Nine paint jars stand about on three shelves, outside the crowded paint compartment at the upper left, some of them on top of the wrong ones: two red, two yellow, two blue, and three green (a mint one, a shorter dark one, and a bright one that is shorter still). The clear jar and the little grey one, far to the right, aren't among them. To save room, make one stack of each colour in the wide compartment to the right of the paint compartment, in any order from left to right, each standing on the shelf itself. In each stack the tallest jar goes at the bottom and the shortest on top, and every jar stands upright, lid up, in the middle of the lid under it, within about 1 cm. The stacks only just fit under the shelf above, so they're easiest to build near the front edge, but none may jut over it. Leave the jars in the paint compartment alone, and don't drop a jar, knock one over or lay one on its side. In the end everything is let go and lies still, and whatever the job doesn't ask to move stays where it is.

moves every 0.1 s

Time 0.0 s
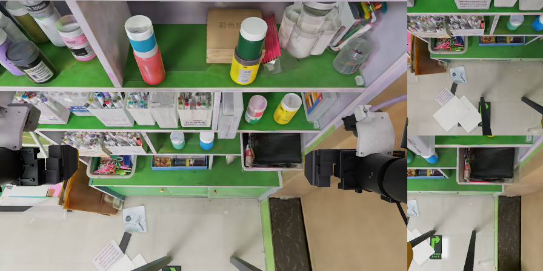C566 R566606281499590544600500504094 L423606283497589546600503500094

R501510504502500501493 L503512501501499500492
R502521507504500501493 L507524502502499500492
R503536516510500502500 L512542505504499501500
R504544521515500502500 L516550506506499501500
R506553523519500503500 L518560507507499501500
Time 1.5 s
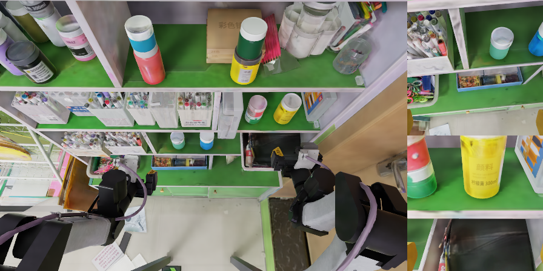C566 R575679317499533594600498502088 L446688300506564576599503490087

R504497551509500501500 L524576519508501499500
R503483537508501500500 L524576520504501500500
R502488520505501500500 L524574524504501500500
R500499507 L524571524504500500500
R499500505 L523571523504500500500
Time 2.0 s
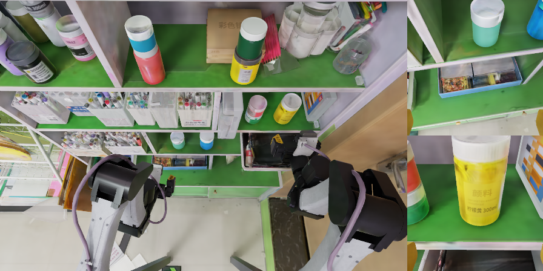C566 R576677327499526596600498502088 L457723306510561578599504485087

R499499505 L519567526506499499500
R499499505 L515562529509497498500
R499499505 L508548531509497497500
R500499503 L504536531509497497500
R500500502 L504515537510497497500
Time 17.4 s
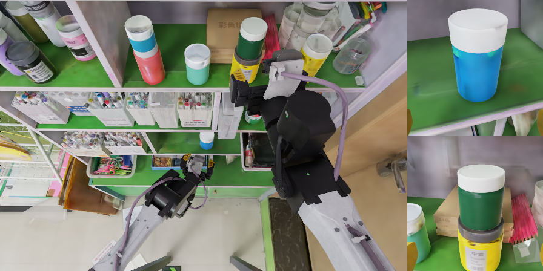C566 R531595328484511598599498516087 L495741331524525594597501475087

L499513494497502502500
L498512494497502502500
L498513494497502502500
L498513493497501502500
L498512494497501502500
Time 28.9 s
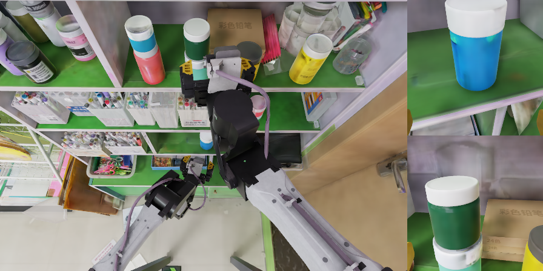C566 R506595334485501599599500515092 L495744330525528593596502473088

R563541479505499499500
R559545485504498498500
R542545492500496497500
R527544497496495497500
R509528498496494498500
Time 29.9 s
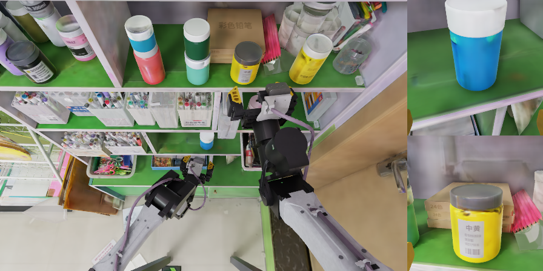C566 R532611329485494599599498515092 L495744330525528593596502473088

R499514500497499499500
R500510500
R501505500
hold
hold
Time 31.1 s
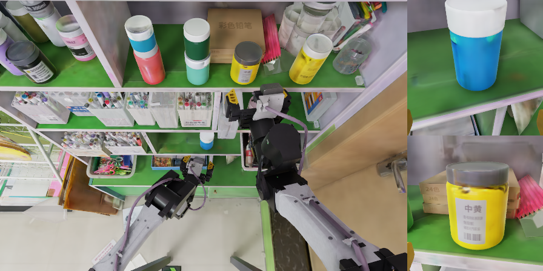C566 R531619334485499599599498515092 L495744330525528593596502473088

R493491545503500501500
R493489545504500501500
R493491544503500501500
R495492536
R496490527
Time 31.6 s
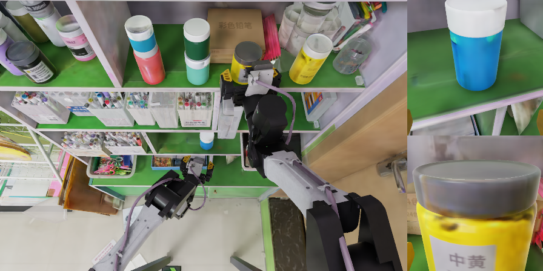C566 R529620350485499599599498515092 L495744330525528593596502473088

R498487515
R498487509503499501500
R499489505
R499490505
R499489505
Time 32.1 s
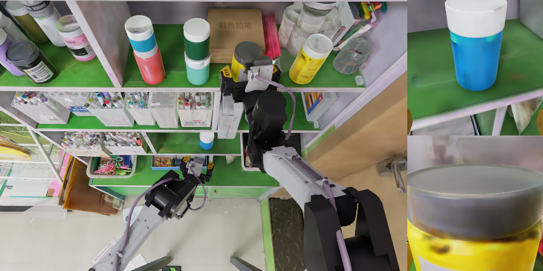C566 R529620353484498599599498515092 L495744330525528593596502473088

R498489505
R499492503
R499496502
hold
hold
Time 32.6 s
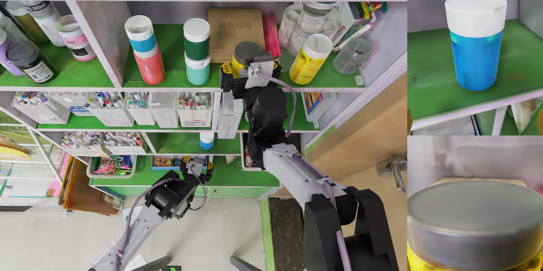C566 R528617354484496599599498516092 L495744330525528593596502473088

hold
hold
hold
R500495498501500501460
R501489496502500501460
R501490496502501501460
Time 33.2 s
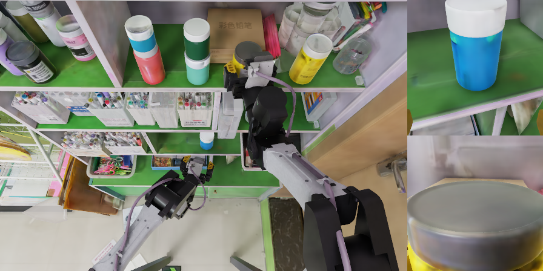C566 R528617354484496599599498516070 L495744330525528593596502473088

R501490496502501501460
R501490496502501501460
R501490496502500501460
R500490496
R500491496
R501491496
R500491496
R500471497505500501490
R501450497509500502490
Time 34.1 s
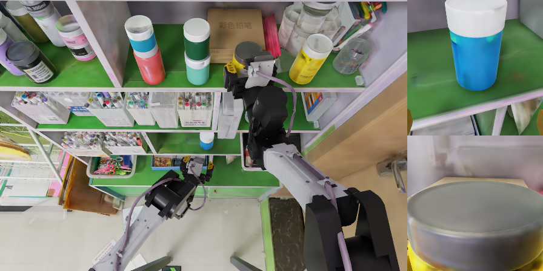C566 R528617354484498599599498516070 L495744330525528593596502473088

R500456491507500502490
R500464485506501502490
R501467474506502502490
R502474466506503502490
R517482461504506501490
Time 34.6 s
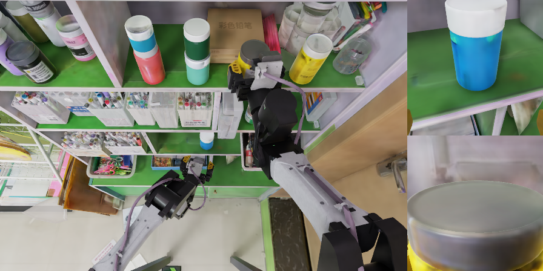C566 R531610346487496599599499513070 L495744330525528593596502473088

R530485459502507500490
R545475452503506500490
R557465447504505499490
R572452443506505499490
R577444441507504498490
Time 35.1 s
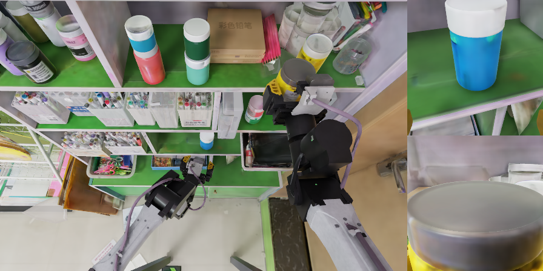C566 R554601325498498600600498502070 L495744330525528593596502473088

R559435446508501498490
R538430452509498497490
R510438481507495498490
R497441503507494499490
R495469525502495500490
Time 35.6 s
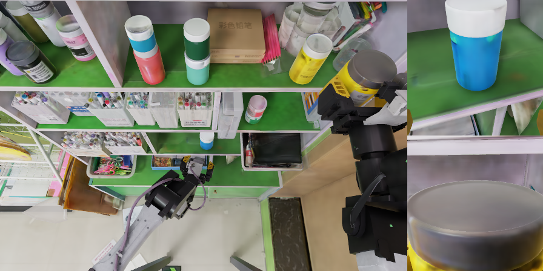C566 R569582312501493600600498498070 L495744330525528593596502473088

R501501541496497501490
R503516536494498501490
R501511522497499501490
R498492508
R497484503505499499490
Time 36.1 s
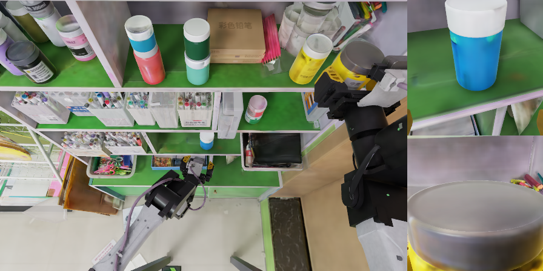C566 R571586321501501600600500499070 L495744330525528593596502473088

R497484503505498499490
R497484503505498499490
R497487503503499499490
R498492503
R498498503
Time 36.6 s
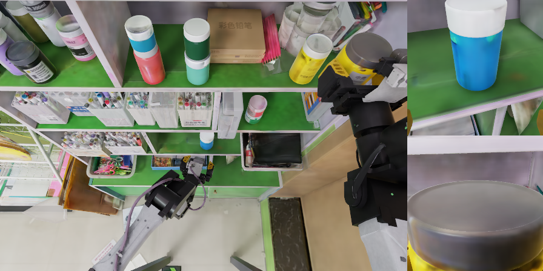C566 R570582321500496600600499500070 L495744330525528593596502473088

R499503503
R499503502
hold
hold
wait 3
R499499508 L502503509
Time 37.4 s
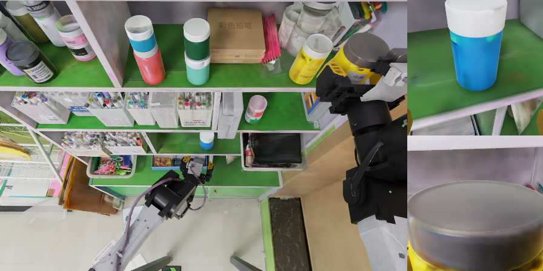C566 R570582322499497600600499500070 L495744330525529592596502473088

R498499517501502500490 L504505517499500501500
R499500523500501500490 L509504531
R503503524500501500490 L511504537
R506502515 L512504539
R505500506 L512506538
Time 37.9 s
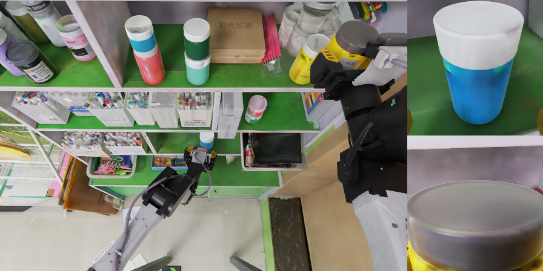C566 R569583330498497600600499502070 L499745344524530593597502475088

R504498501 L512506537
R504496500 L512506537
R504497500 L510503532502502499500
R504498500 L508500527503502499500
R504499500 L505501514
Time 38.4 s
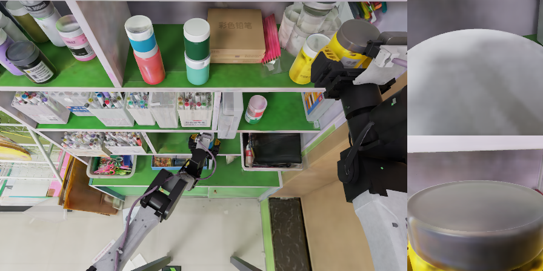C566 R569582330498496600600499502070 L503746359524529593597501474088

R503500500 L503503505
R503500500 L502504500
L502505499
L501505499
L501504499
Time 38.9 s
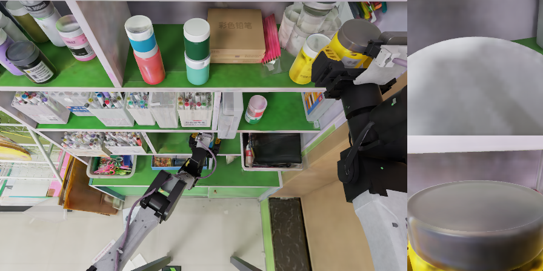C566 R569582330499496600600499501070 L503746360525528593596501474088

L500504498
L501502499
hold
hold
hold
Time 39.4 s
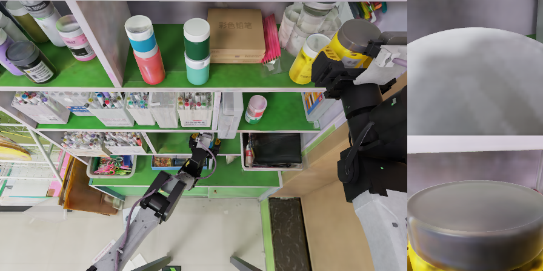C566 R569582330499496600600499501070 L503747359525528593596502473088

hold
hold
R499500511 L502494503501500500460
R499499521 L504487506502500499460
R500500533 L504487506502500499460
R499502539 L503488506501499499460
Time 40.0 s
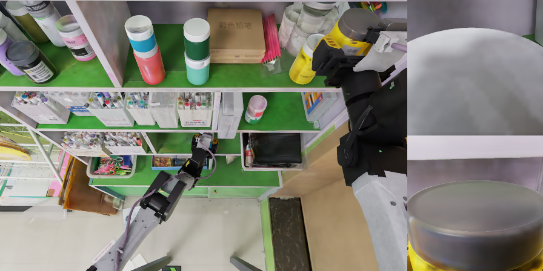C566 R571581338500496600600499500070 L504747359526528592596502473063

R497504538 L502488506501499499460
R496506534 L503488506502499499460
R496508525 L503488506
R496509519 L503488506
R497511515 L503488506
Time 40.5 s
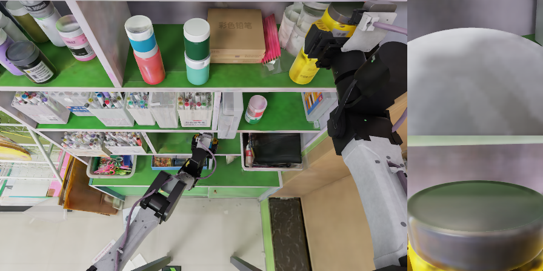C566 R570585351500496600600499500070 L504747359526528592596502473063

R497512514 L503488506
R497509509 L504477506503500498490
R496505504 L504466506505500497490
R495500501 L506462499505499497490
R495499500 L509457495506498497490
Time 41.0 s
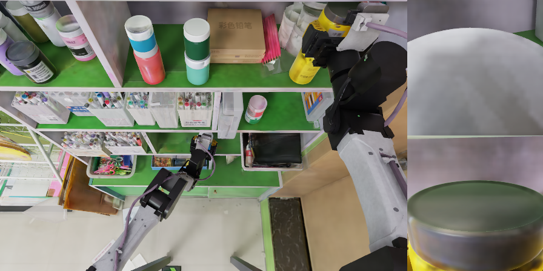C566 R571588354500496600600499500070 L502746356525531592596503473063

R495500500 L506457489507498497490
R496500500 L506457484508498496490
R497500500 L502457476506499497490
L497459470505498497490
L496443466504498497490
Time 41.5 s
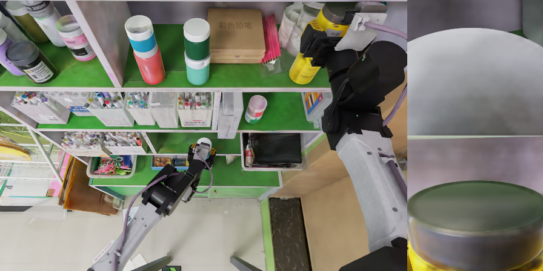C566 R570587354500496600600499500070 L500740344525529592596504472063

L498428464505497496490
L502409468506497495490
L506397472507497494490
L507394478506497494490
L506396480506497495490
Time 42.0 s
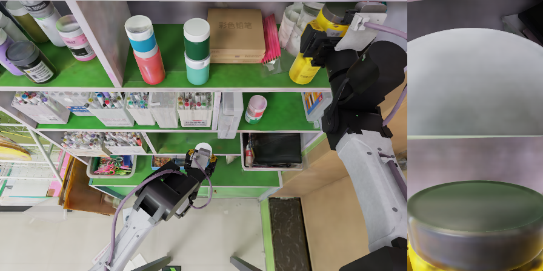C566 R570587354499496600600499500070 L500714327525531592596505472063

L507398484505497495490
L507401485505497496490
L509399487505497495490
L511397487506497494490
L516386490509496492490
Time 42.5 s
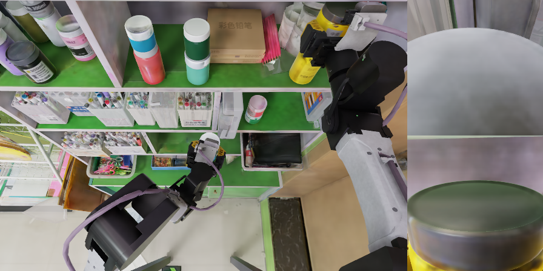C566 R570587354499496600600499500070 L505674320526532591596506471063

L520377492511496490490
L517379489510496490490
L514378489510496489490
L508375488510496489490
L504373489510495488490
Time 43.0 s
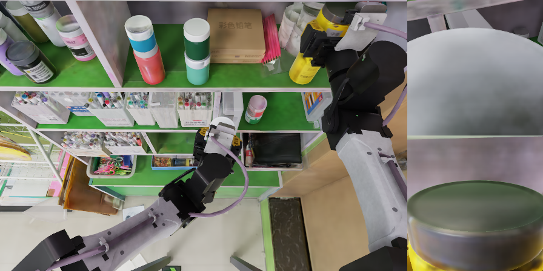C566 R570587354499496600600499500070 L512637314526530592596506471063

L494377501509495488490
L485383513507495488490
L495408528507496490490
L506430540507497491490
L519473542503500496490
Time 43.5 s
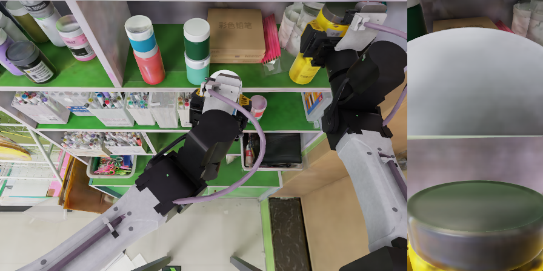C566 R570587354499496600600499500070 L512601321523523595597500476063

L526518541496503503490
L519531528494504504490
L511517516497503502490
L505491507502502498490
L502476505506500495490
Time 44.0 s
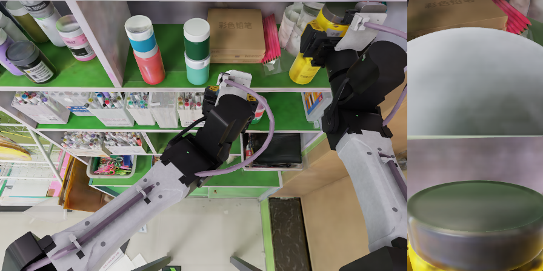C566 R570587354499496600600499500070 L517614328525534591596504472063

L501476505506500495490
L501476505506500495490
L500479505505499496490
L500485503503499498490
L499493501
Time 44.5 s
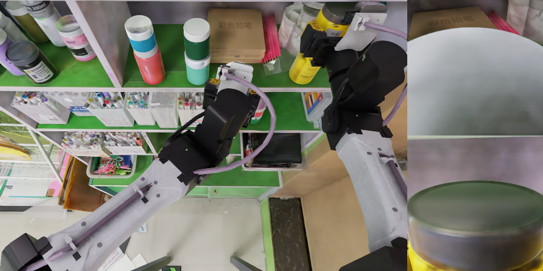C566 R570587354499496600600499500070 L518608330526529592596502472063

L499498501
hold
hold
R500500499500500500517 L502501512
R500500499500500500516 L505502524
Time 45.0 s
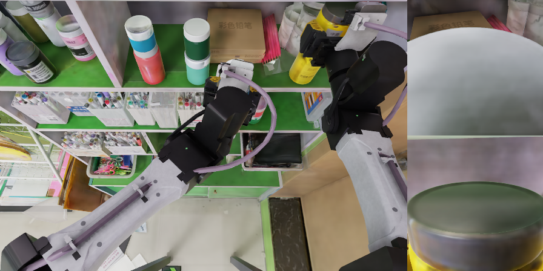C566 R570587354499496600600499500071 L518607330526528592596502472063

R500500499500500500514 L509505538
R500506499 L513513545497501502490
R499508499 L516519544496502503490
R500508499 L517519540497503502490
R501503492499499500500 L516519530498504501490
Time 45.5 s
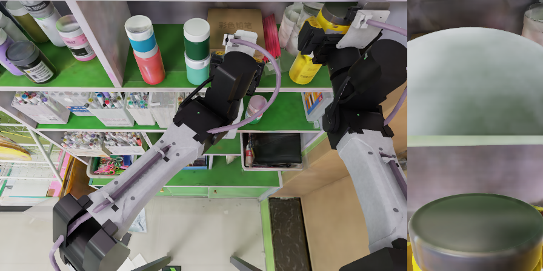C566 R570585354499494600600498500085 L521606350523526594597501476063

R503498484 L514519522499504501490
R503498477499498499500 L512524516498503501490
R503500475 L511527513497503502490
R503508473498498499500 L509523509497503501490
R505516472498498500500 L507517505498502501490
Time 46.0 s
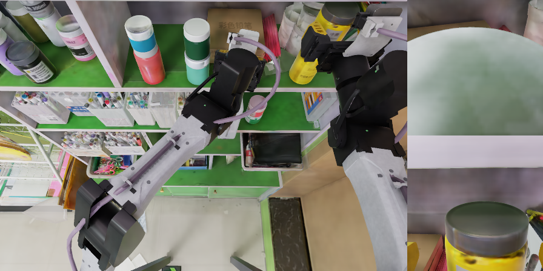C566 R568581344497492600600498502085 L523612355524527593597502474063

R505529472497498500500 L505511502
R503538472496497500500 L505507501
R498557473494494500500 L505508501
R494570473492492499500 L505509501
R491593478488489500500 L505508501
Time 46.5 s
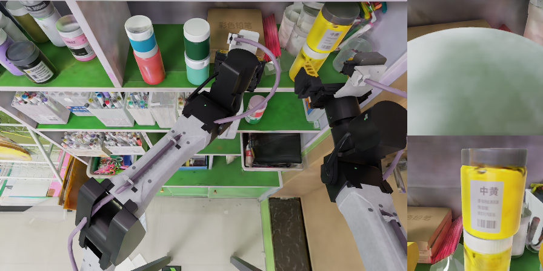C566 R567594333493492599600497507085 L524612356524527593597502474063

R490607482485487500500 L504508501
R489609483485487500500 L503505500
R488610483485486500500 L502501499
R488612482485487500500
R489613480484489500500
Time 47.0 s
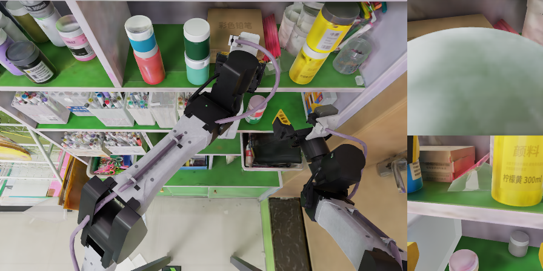C566 R561632324477503597597498523085 L524614356525528593596502473063

R487610483485491500500
R485605486486493499500
R487596495488495499500
R490588501489498499500
R490560514492499499500
